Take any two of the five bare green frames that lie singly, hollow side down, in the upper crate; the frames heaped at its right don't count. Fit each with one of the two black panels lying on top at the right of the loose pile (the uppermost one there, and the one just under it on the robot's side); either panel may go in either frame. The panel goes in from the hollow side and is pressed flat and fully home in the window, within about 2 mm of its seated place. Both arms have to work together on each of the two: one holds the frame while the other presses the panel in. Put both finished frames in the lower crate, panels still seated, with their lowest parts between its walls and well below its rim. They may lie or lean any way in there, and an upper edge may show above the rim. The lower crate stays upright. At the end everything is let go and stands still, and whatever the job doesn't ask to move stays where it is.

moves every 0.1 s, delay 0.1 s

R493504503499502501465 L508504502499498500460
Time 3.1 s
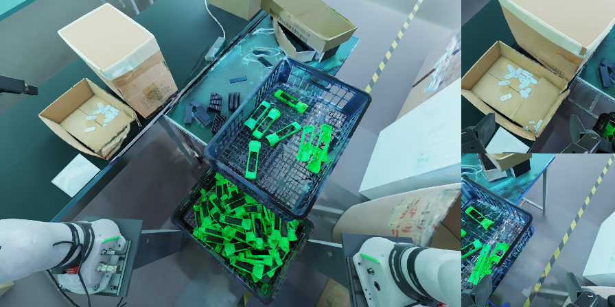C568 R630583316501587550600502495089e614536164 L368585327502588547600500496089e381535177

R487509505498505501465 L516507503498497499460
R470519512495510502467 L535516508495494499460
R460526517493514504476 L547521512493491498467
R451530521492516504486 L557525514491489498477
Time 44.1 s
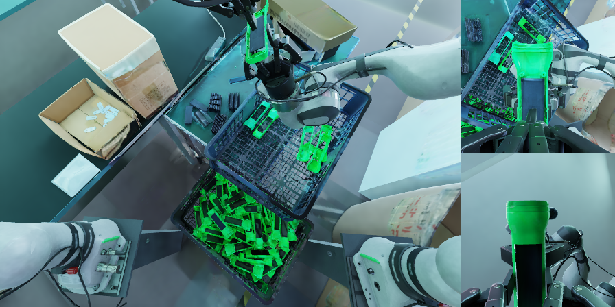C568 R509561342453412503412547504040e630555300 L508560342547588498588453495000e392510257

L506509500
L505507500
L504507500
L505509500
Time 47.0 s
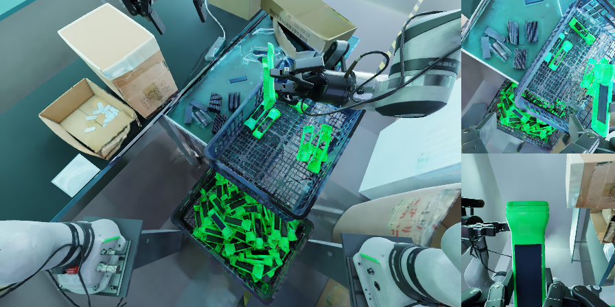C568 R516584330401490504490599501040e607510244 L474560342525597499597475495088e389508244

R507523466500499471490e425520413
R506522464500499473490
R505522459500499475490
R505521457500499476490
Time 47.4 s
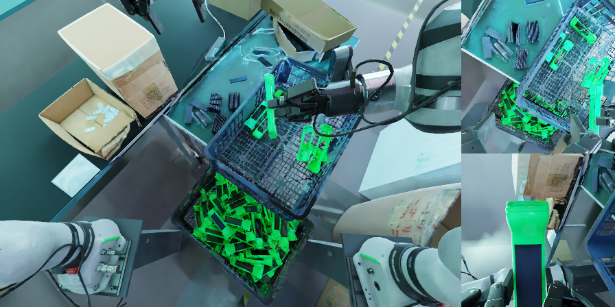C568 R518595316405531502531595502040e578518209 L473560341524597499597476495090e389508244

R501521450501498476490
R500521447501497477490
R499521442501497478490e521543430
R499521440501497478490e533544435
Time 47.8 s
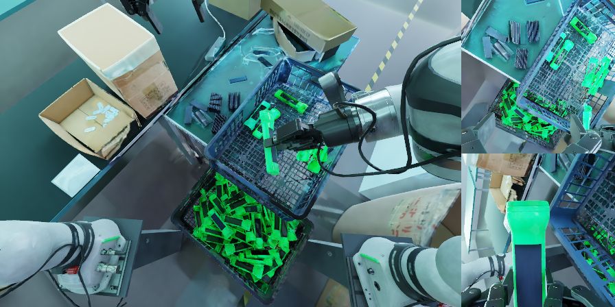C568 R518605295422562499562578507040e576536179 L473560341524597499597476495090e389508244

R497520437502497478490
R497521437502497478490
R497522439502497478490
R497521439501497478490
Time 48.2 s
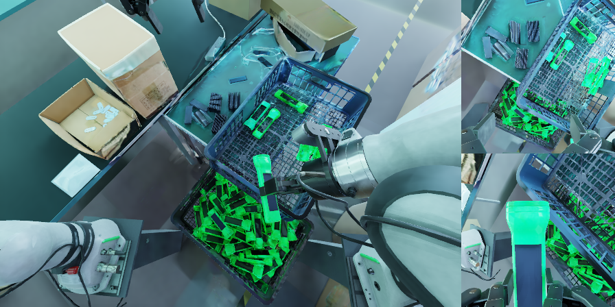C568 R516614268446584498583554514040e591554157 L473560341524597499597476495090e389508244

R496520440502497478490e538521483
R496521440502497478490e533513490
R496525445502497481490
R497529452501496482490
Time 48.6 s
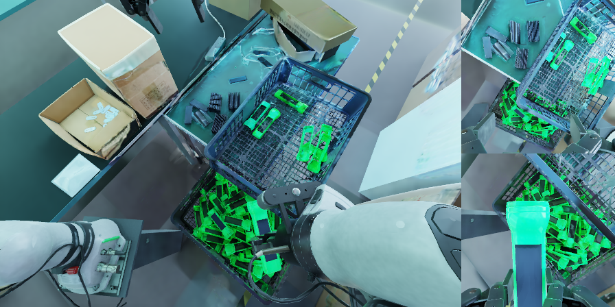C568 R515624242475597499595525521040e606564150 L473560341524597499597476495090e389508244

R498537465501495485490
R497540471501494487490
R498547480501493492490
R498552485501492494490e494501500
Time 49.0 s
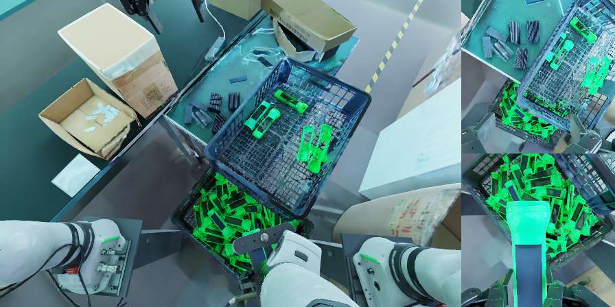C568 R514640226496600500595504531040e608568148 L473560341524597499597476495090e389508244

R499560496500492497490e489502501
R499563501499491499490
R498566508499491500490
R498567508500492500490
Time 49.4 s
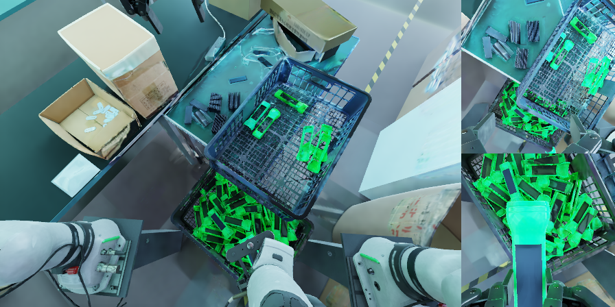C568 R515668224501600500589499545040e603572148 L473560341524597499597476495090e389508244

R497567506500494501490
R498567506500495501490
R498567506500497501490e474523505
R497567505e471522507
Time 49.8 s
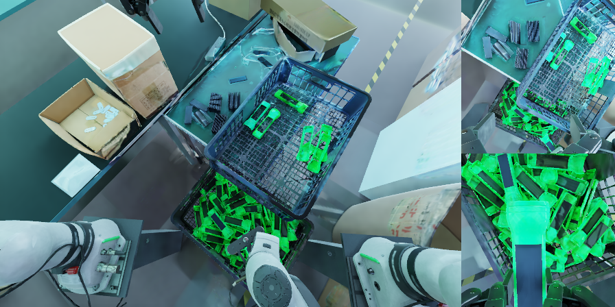C568 R515693226501600501586499552040e595582148 L473560341524597499597476495090e389508244

R496566504
R497566505
R498563505
R498558504e471520515
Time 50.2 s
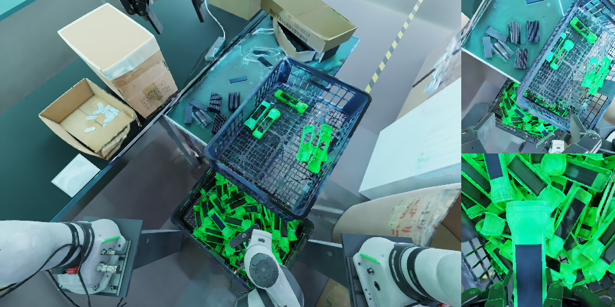C568 R515721227501600500585499552040e584593152 L473560341524597499597476495090e389508244

R496544503e468506516
R494535502
R495521503
R500515502e487499508
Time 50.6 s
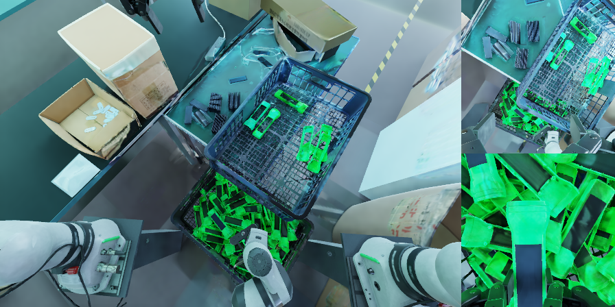C568 R514740228501600500586500552040e574599157 L473560341524597499597476495090e389508244

R499505499e489492505
R496499500
R497496504
R501499502
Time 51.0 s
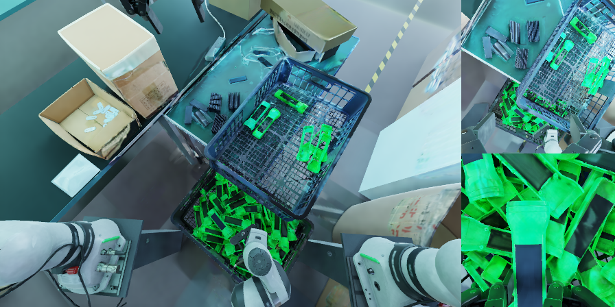C568 R514741228500600500586500552040e572599158 L473560341524597499597476495090e389508244

hold
hold
R499499502
hold
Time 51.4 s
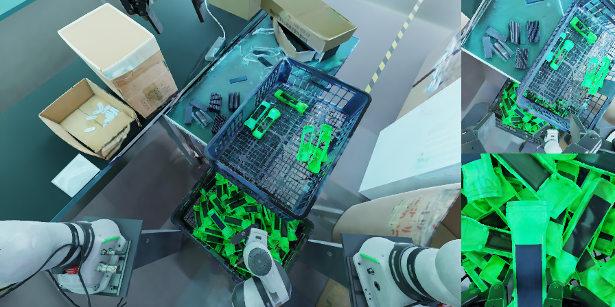C568 R514741228500600501586499552040e572599158 L473560341524597499597476495090e389508244

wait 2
R500503500
R500506500
R500507500e487494508
R499508501e485493509
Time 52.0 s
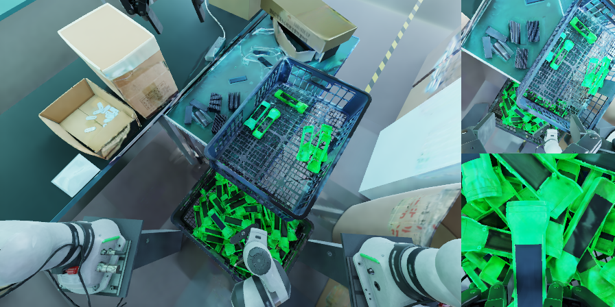C568 R514742228500600500586499552040e571599159 L473560341524597499597476495090e389508244

R499507500
R499507500
R500500500
R500500500
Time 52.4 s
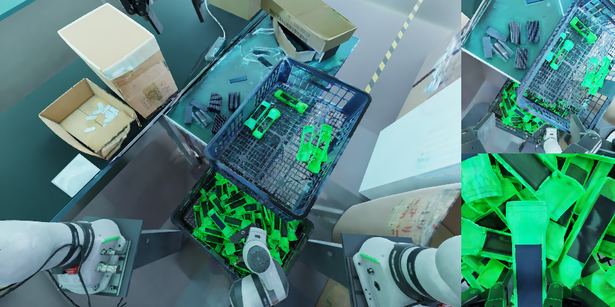C568 R514744228500600500586500552040e567598161 L473560341524597499597476495090e389508244

hold
R502501501
R501500500499500500514
R501500500499500500514
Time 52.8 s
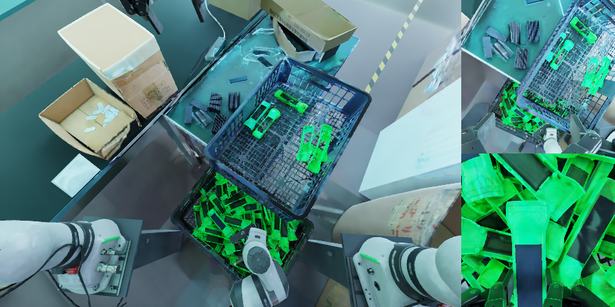C568 R514744228500600500586500552040e567598161 L473560341524597499597476495090e389508244

R500500500500500500514e492493505
R499499500500500500509e493493504
hold
hold
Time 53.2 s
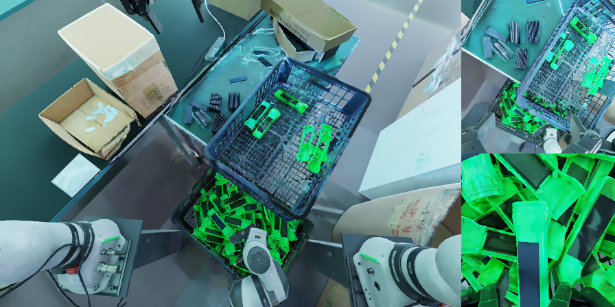C568 R513744228500600500586500552054e566597162 L473560341524597499597476495090e389508244

R502501500
hold
hold
hold
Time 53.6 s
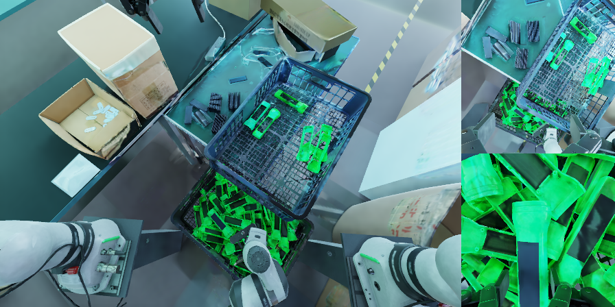C568 R514744228500600500585500552054e566596162 L473560341524597499597476495090e389508244

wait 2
R500487500
R500474500
R500451499500500500535
R501439497499500500535
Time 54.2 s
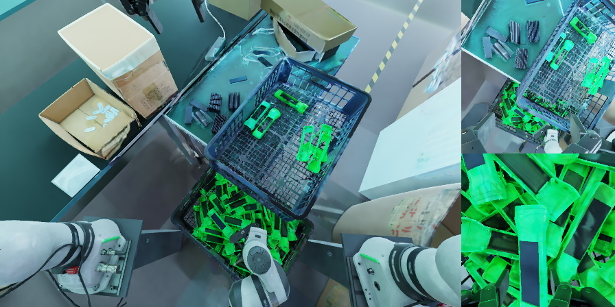C568 R513735229500600500586500552056e567588161 L473560341524597499597476495090e389508244

R503435496499500499533
R503437496500500499524
R502449497500500499516
R503458497500500499507
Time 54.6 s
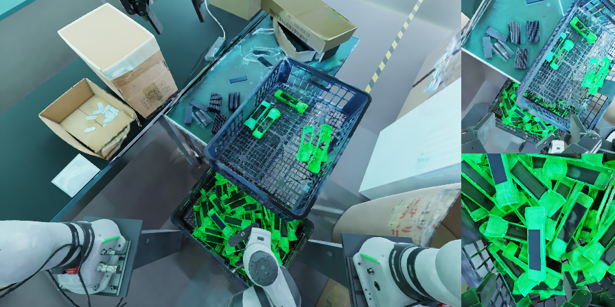C568 R513712228500600500585500552086e572571159 L473560341524597499597476495090e389508244

R503474499
R501483499
R501494499
R502498500
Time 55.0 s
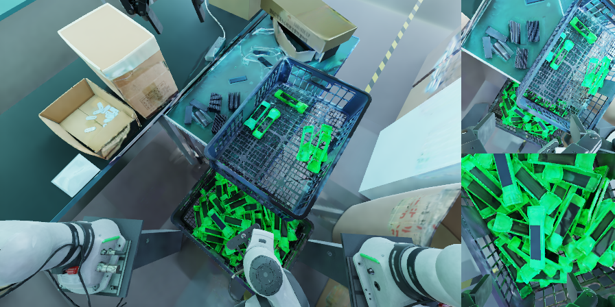C568 R513702227500600500585500552089e577563159 L473560341524597499597476495090e389508244

hold
hold
hold
hold
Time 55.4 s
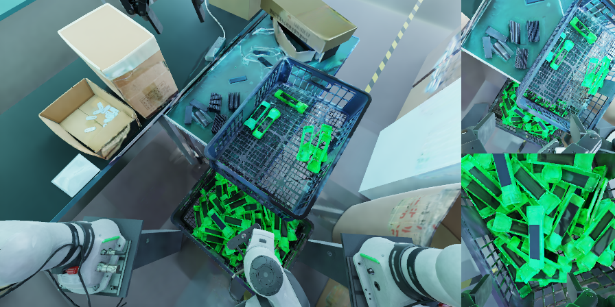C568 R514702227500600500585500552089e577563159 L473560341524597499597476495090e389508244

hold
hold
hold
hold
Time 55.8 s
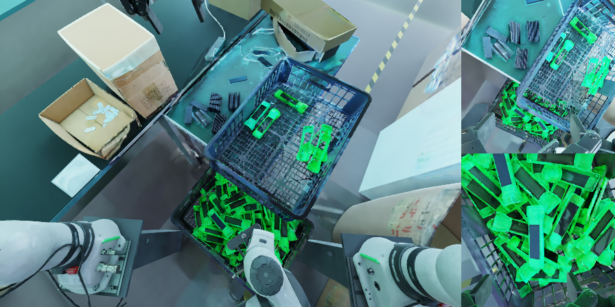C568 R514702227501600500585500552089e577563159 L473560341524597499597476495090e389508244

hold
hold
hold
hold
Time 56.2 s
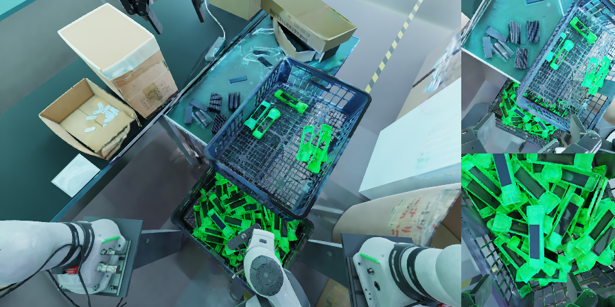C568 R514702227501600500586500552089e577563159 L473560341524597499597476495090e389508244

hold
hold
hold
hold
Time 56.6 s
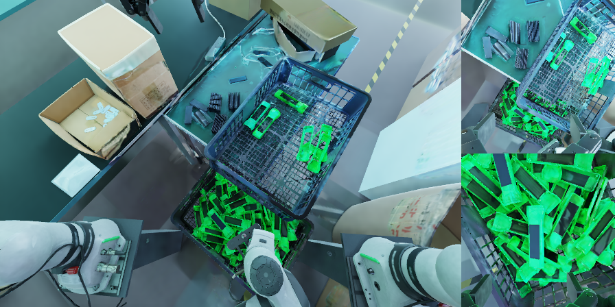C568 R514702227501600500586500552089e577563159 L473560341524597499597476495090e389508244

done
